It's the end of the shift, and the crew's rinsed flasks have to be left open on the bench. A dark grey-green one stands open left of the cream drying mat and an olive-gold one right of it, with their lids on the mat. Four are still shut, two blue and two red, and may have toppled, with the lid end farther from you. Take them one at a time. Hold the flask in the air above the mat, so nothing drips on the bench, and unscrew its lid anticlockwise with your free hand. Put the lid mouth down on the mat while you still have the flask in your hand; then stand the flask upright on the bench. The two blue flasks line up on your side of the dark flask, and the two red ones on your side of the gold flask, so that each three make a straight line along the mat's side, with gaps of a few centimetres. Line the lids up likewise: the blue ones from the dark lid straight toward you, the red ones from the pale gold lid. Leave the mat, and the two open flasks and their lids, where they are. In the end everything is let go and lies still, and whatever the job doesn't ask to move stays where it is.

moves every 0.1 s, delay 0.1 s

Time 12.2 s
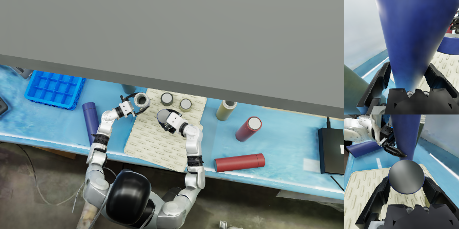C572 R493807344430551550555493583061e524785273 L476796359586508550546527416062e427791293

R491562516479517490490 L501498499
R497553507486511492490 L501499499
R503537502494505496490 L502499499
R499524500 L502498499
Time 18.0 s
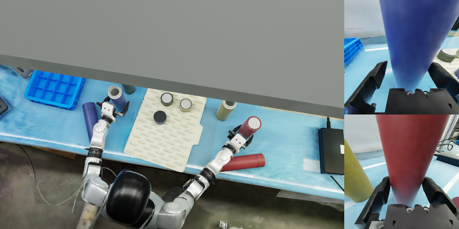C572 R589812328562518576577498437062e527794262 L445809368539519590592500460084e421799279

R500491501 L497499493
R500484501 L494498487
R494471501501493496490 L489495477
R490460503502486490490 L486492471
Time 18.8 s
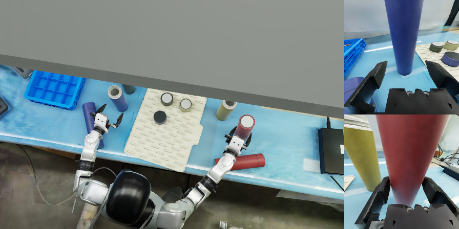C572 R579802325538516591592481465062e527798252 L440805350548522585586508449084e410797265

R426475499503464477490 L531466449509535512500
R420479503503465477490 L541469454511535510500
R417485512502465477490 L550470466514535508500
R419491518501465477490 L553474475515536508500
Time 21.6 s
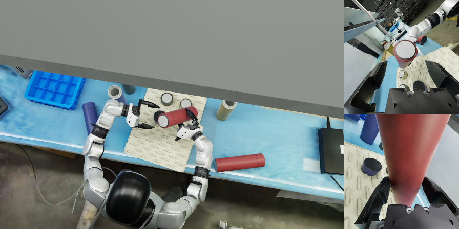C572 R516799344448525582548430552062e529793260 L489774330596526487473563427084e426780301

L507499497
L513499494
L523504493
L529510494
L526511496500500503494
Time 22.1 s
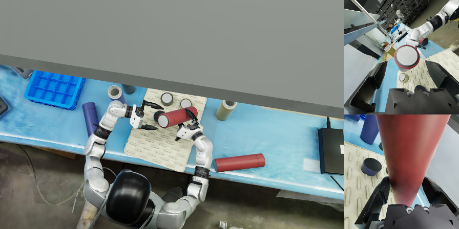C572 R516799344448525582548430552062e529793260 L496774327596524486474563427084e428781301

L519510498500500503494
L509508500500499503460
L504507501500499502460
L500505501500499502460
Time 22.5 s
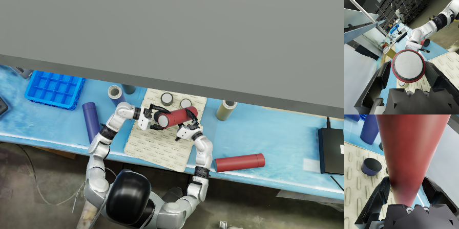C572 R516799344448525582548430552062e529793260 L500775327596525486473563427061e431781301

L500505501500499502460
L500505501500500502460
L500505501500500502460
R500501500501501500490 L499504500498496500490
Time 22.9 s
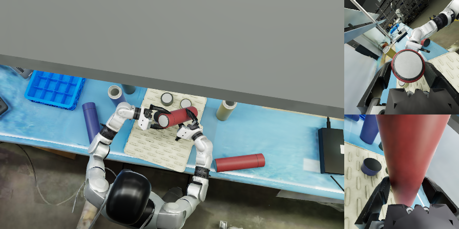C572 R516799344448525582549430552062e529794260 L500775327596525486473563427061e430782301

R500500499503502501490 L499502500495493498490
R500499499506506503490 L498499500490486493490
R501497500509509505490 L498496501486481489490
R501496500511511506490 L497494502482475485490
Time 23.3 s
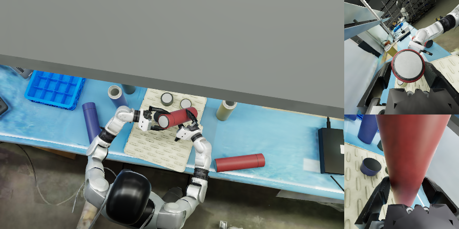C572 R516801343452520585553429547062e527796258 L500776326598519498487557419061e428786297

R503494501512513506490 L496491503480472483490
R504494500512514506490 L496491503480472483490
R505496500512514506490 L495491503481473484490
R505498500510512505490 L494492502483477486490
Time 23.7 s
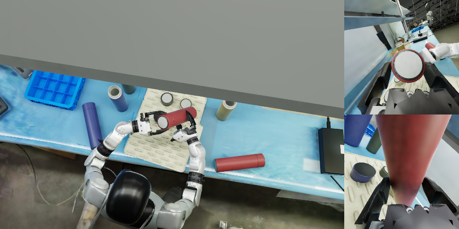C572 R515799343464504593565429528062e523800255 L500773327596502528526535410061e426795288

R505500500508511505490 L493493502485480488490
R505503500505509504490 L492493501487483490490
R506505499504508503490 L491493499488485491490
R503504499503506502490 L489494498490488494490e504505491
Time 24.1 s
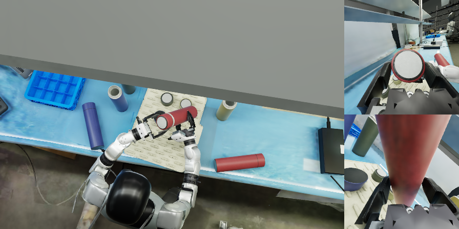C572 R517798344475493597571431514062e519802254 L499770328588495548548516414061e429800282

R501504498503505502490 L489494497492490495490e502503494
R500504498502504501490 L489494497494492497490
R500504498501503500490 L490495497494494497490
R500504499 L493498499496496499490
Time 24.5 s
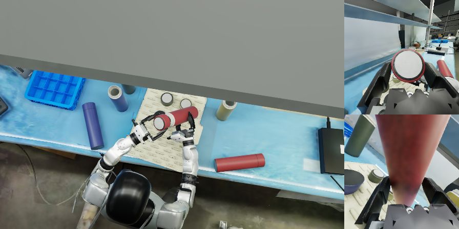C572 R518798343481488597574433506062e518802254 L495767327582495558558507419061e430801280

R497505499 L499500496
R497505499 L500501498
R497505499 L501500497
R497504499 L501500497
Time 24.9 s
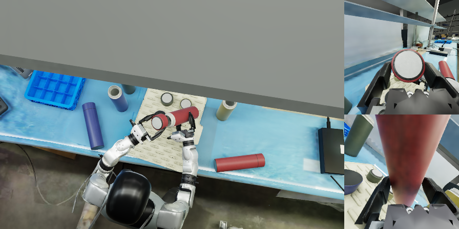C572 R518798343481489598574432506062e517802253 L494767327581496559559506419061e431801280

R497503499 L501500497
R498502500 L501501498
L501501499
hold
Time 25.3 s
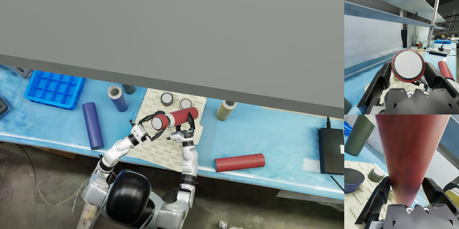C572 R517799343481489598573432507062e517802253 L494766327581495558558506419061e431801280

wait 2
R505501496499500504490 L501502500498503502490
R511501493498500508490 L500503500497505505490
R521496480496499518490 L500511504493508511490
R529490471495498526490 L500519507490511516490
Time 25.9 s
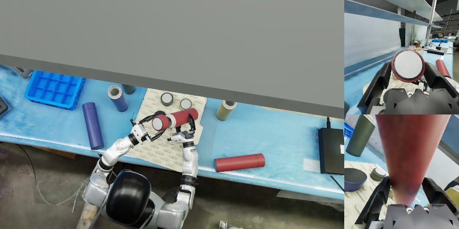C572 R519800341480492598578439511062e517803249 L495767326585501553553506416061e430799283

R525479458499496531490 L505541513485509520490
R517470452503494532490 L508558517483506522490
R506469459507494524490 L516573521481500524490
R503478470506495517490 L522573523484495523490
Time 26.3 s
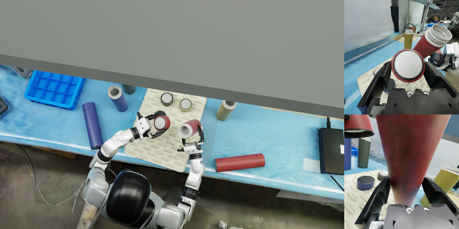C572 R525794326479486597594470515062e516805239 L499784330586531541543500410061e432795289

R501488485504497508490 L528573525486489523490
R501495493502499504490 L531573525487486524490
R501498497 L531563523489485522490
R502500498 L527557522491484521490
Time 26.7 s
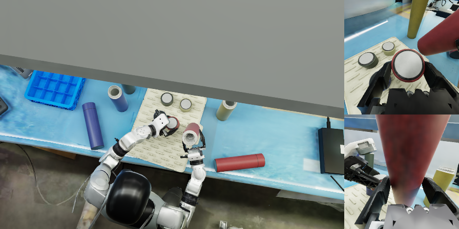C572 R525791323478481596595475517062e515806236 L512808337569558542554497416061e443793292

R502500498 L516547516494487515490
R502502498 L508540512497491510490
R501502498 L500527510501495505490
L501516508503498502490
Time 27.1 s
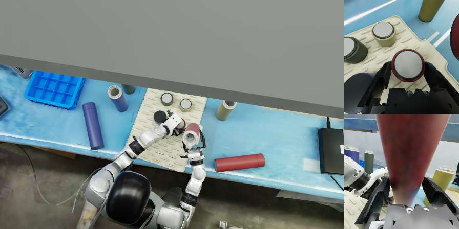C572 R525792322479481596596476517062e515806235 L517824340555571544564498423061e454790292

R508500501498503501490 L501504506503500501490
R516500504496506502490 L500502503
R537504508491514507490 L498501501
R553506512487520510490 L498501502
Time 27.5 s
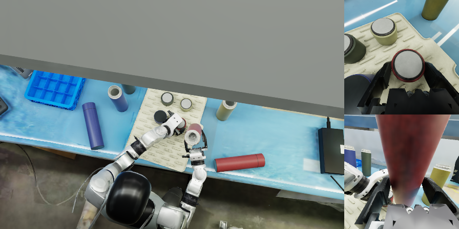C572 R530792323486485598597480511062e516805237 L517825342556569546564500423061e455789291

R567517514483527513490 L498501501501500502516
R571527513481531515490 L498501501501500502516
R561537514481532514490 L496494500501500501514
R549543515481531513490 L496484499
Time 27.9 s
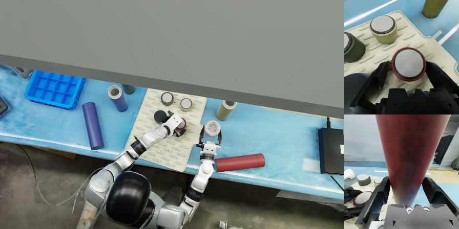C572 R552798328520504598598496480062e518804244 L516826341555570546564500423076e455790292

R529543512485522508490 L494471496
R517541508490515505490 L491464493502499499500
R508532503495507501490 L483465489509498495509
R503519503498502499490 L476469485516497492509
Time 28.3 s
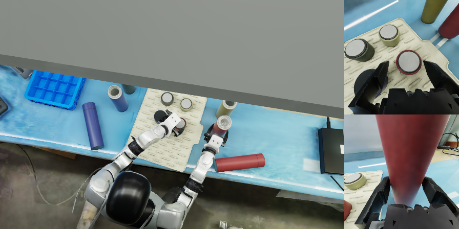C572 R559812331539520590592501460062e517803251 L513817339554568549565503424080e450793289

R501507502 L464472480525495489506
R500507501 L458471474530494487500
R500507500 L448472467530492486500
R499507500 L446469463529492485500
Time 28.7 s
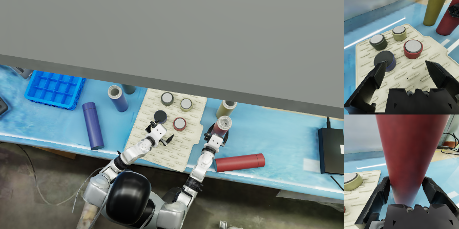C572 R559812332540517590592500460062e516803251 L495814330555548569572516432084e433802273

R499507500 L443472461524491486500
R499507500 L442474461521489487500
R499507500 L440478462515486489500
R499506499 L437481463512483490500
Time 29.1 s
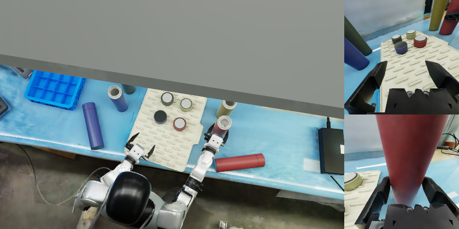C572 R559812332539517590592500460062e516803252 L473811315547527584583520447084e413797249

R500506499 L434485465507479490500
R500505499 L431488467503476491500
R500505499 L430495470497471491500
R500504498 L429499473493468491500
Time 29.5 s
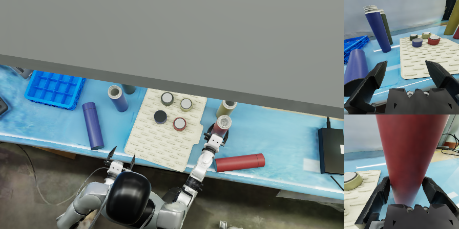C572 R559812332539518590592499460062e516803252 L449808303524521595595513473084e406783231

R500504498 L434505482489465491500
R500504498 L439508488486464491500
R500504498 L452511500487467492500
R500504498 L462514506487472494500
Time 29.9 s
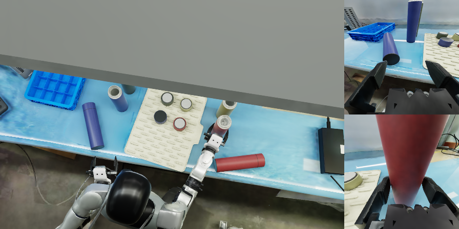C572 R559812332539518590592499460062e516803252 L428810300488532594599501513084e408777224

R500504498 L475514512490483497500
R500504498 L483513512493491499500
R500504498 L490509506496496500500
R500504498 L493506500497498501500
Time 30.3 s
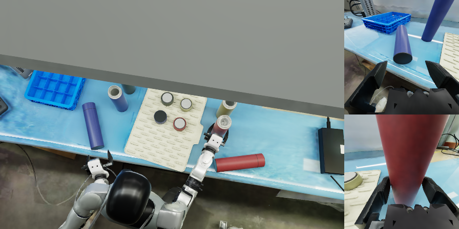C572 R559812332539518590592499460062e516803252 L423813306476539589596497527084e409781226

R500504498 L495504496497499501500
R500504498 L496502496
R500504498 L496502496
R500504498 L496501496
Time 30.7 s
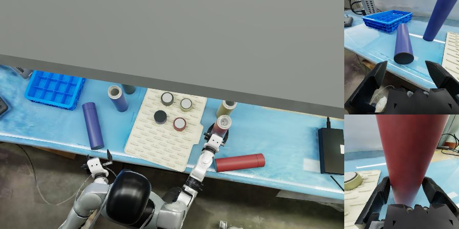C572 R559812332539518590592499460062e516803252 L422814306475540588596498528084e409782226

R500504498 L497501497
R500504498 L499500498
R500504498
R500504498
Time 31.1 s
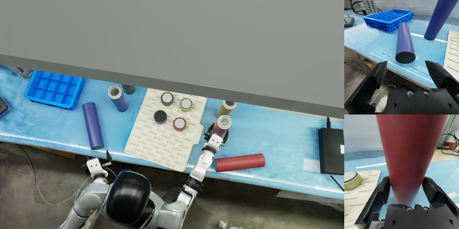C572 R559812332539518590592499460062e516803252 L421814305474541588596499528084e409781226

R500504498
R500504498
R500504498499501501523 L499503507
R500504498499501501523 L497506513
